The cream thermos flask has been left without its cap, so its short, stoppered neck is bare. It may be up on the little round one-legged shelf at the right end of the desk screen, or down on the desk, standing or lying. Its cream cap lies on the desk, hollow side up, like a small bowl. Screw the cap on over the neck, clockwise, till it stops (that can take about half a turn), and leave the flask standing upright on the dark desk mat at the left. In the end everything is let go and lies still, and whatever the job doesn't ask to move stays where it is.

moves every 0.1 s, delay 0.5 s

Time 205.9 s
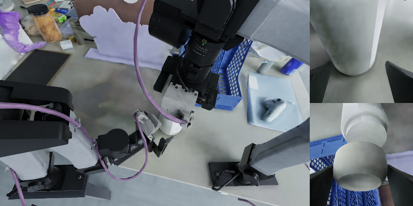C556 R521582315494600507406492534083 L511622305578510561562501421087

R493503497497498499490 L493501506500497500500
R493504498497498499490 L493501506500497500500
R493504498498498499490 L493501506499497500500
R494501498 L493501506499496500500
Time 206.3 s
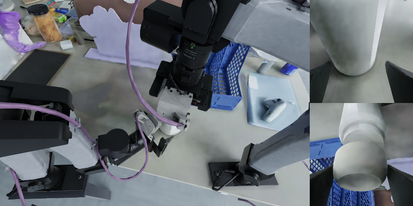C556 R519584314498600504405497530083 L511622305578510562562501421087

R495499498 L493500506500496500500
R495498498 L493500506500496500500
R495498498 L494500506500497500500
R495498498 L494500506500497500500
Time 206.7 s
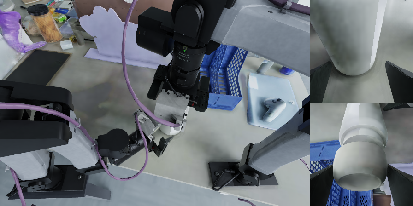C556 R519587314501600501404501529083 L511622305578510562562501421087

R495498498 L494500506500497500500
R495498498 L494500506500497500500
R495498498 L493500506500497500500
R496498498 L494500505
R498498499 L495500503
R498498500 L495500502
R499498500 L495500502
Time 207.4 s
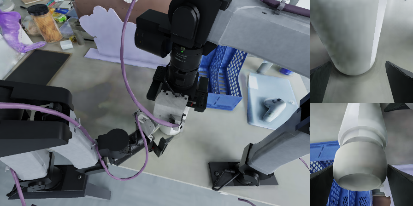C556 R518587314502600500404502528083 L511622305578510562562501421087

L495500502
L495500502
L495500502
L496500502
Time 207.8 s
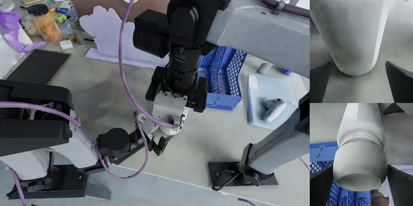C556 R517587313502600500404502527083 L511622306578510562563501422087

L496500501
L496500501
L496500501
L496500501
L497500500
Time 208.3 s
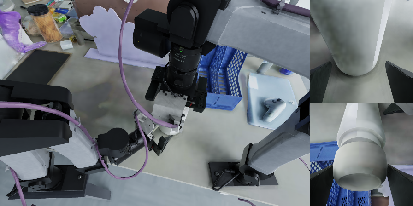C556 R517587313501600500404501527083 L511622306577510563563501422087

L497500500
L497500500
L497500500
L497500500
L497500500
L497500500
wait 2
L500498500
L500498500
L500498500
L500498500
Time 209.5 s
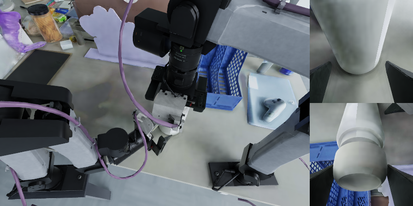C556 R517587313501600500404501527083 L510623307577511563564502423087

R500504500 L502498502
R501507500 L504498504
R501509499 L506498505
R503511498 L509498505
R503510498 L511497506
R503508498 L513498506
R503507498 L514501505
R504508498 L514502504
R503510499 L513504502
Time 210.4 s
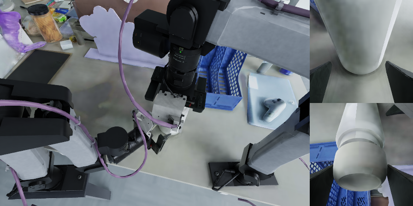C556 R517588313501600500404501527083 L509623308575511565565502424087

R503510499 L511505502
R504509499 L510505502
R504509498 L509506502
R504508498 L509506502
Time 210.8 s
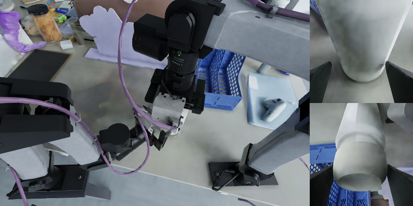C556 R517589313502600499404502527083 L510621310575509566566501425087

R505509498499501500490 L509506502
R505508498 L509506502
R505508497 L508506502
R504508498 L507506502
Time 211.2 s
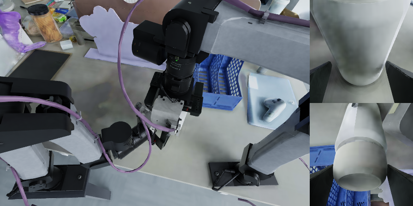C556 R517592313503600499404503527083 L512620311575509565565500424087

R504508498 L507506502
R505508498 L507506502
R505508498 L507506502
R505508498 L506506502
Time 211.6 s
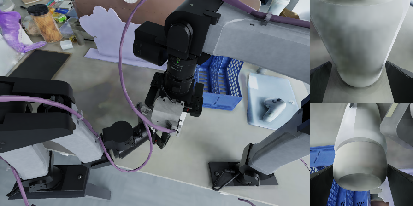C556 R517593314501600500404501527083 L513621311576509565565500424087

R505508498 L506506502
R504508498 L506506501
R504508497 L506506501
R504508497 L506506502
R503508498498500498490 L506506502
R503508498498500498490 L506506501
R503508498498501498490 L506506501
R503508498498501498490 L506506502
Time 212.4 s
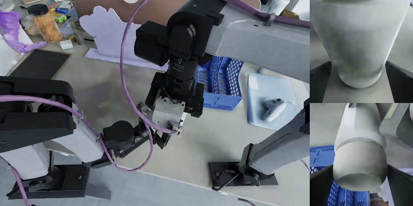C556 R517593313500600501404500527083 L513621311576509564565500424087

R503508498497501498490 L505505501
R502508499497501497490 L504504500
R502508499497501497490 L504504500499500501491
R501508499497500497490 L504503500499500501491
R501508499497500498490 L504503500500500501494
R500508499497500498490 L504502501500500501495
R501508498497500498490 L504503501500500501495
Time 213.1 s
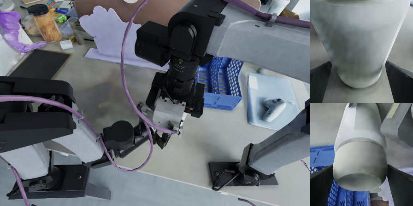C556 R517593313500600501404500527083 L513620311576509564565500424087

R500508498497508497490 L504502500500500501505
R500508498497517497490 L504502500
R500508499497524498490 L504502501
R499507500497529498490 L504502500
R500507499497532498490 L504502500
R499508498497533498490 L504502500
R499507498497534499490 L504502500
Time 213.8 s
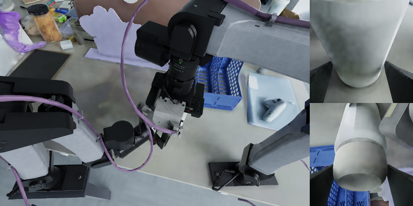C556 R517593314500600501404500528083 L513621311576510564564500423083

R499507498497534498490 L504502500
R499508498497534498490 L504502500
R498508498497534499490 L504502500
R499507497497534499490 L504502500
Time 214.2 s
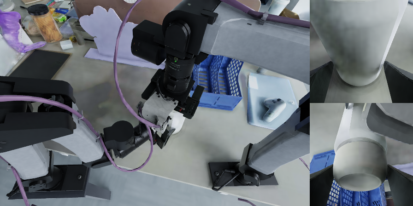C556 R517593314500600501413500549083 L513621311576510564564500423081

R499507497496534499490 L504502500
R497505498497533500490 L503502500
R496503498498532500490 L502502500
R496502498498532501490 L502502500
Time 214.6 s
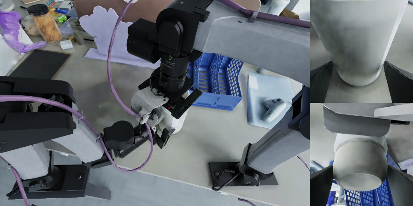C556 R517593314501600501427500568083 L513621311576510564564500423081

R496502498498533501490 L501502500
R496502498498533501490 L501502500
R495502498498533501490
R495502498498533501490
